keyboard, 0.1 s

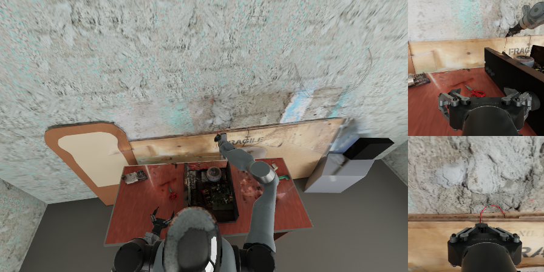R 126 1051 932, -12 47 87, 99 -1 14, 1. L -218 1120 371, 20 31 93, 98 -1 -20, 102. Camera 1244, 1 75 66, 100 -1 0

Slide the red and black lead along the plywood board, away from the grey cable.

R> a1 x1
